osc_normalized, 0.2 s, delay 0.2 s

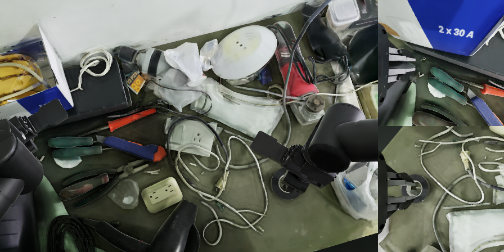R 284 -271 53, -1 0 -100, 69 -72 0, 25. L 531 332 83, 16 9 -98, -93 -32 -18, 17. Camera 180 17 1199, 25 -7 -96, -26 -96 0

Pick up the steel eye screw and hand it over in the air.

[0.000, 0.000, 0.000, 0.000, 0.000, 0.000, 0.53, 0.029, 0.020, -0.052, 0.029, 0.033, -0.036, 0.73]
